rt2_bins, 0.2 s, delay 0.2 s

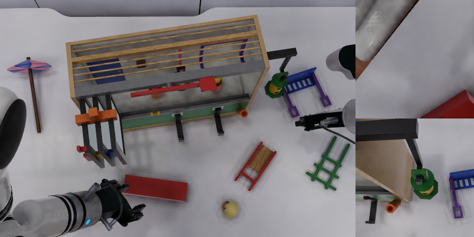R 373 -244 145, 25 24 -94, 23 -96 -18, 12. L 237 97 94, 20 -39 -90, 77 63 -11, 44. Camera 156 4 868, 30 0 -96, -1 -100 0

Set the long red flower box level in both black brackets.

0 128 129 128 128 128 128 205 131 114 129 148 131 107 9
